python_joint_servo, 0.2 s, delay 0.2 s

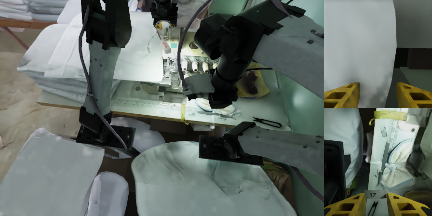R joints 39 63 55 -83 1 -59, 118 -136 171, 0 -2 -100, 99 13 0, 21. L joints -20 134 126 -71 -2 -23, 473 51 134, 21 -4 -98, 3 -100 5, 36. Camera -110 -21 581, 40 9 -91, 12 -99 -4
right.servo_j([0.678, 1.101, 0.958, -1.446, 0.025, -1.024])
right.gripper.move(0.021)
left.servo_j([-0.358, 2.335, 2.202, -1.232, -0.027, -0.394])
left.gripper.move(0.036)

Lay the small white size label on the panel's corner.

right.servo_j([0.944, 1.257, 1.040, -1.380, 0.011, -0.810])
right.gripper.move(0.020)
left.servo_j([-0.250, 2.128, 2.037, -1.214, -0.055, -0.301])
left.gripper.move(0.057)
